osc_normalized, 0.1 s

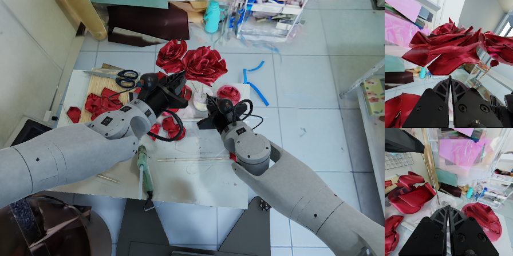R 601 23 55, 78 44 -44, 50 -87 0, 0. L 617 95 153, 84 -49 -24, -41 -85 32, 2. Camera 269 41 734, 32 3 -95, 11 -99 1

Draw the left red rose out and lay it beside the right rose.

[0.000, 0.000, 0.000, 0.000, 0.000, 0.000, 1.00, 0.005, 0.018, 0.055, 0.000, 0.000, 0.000, 1.00]
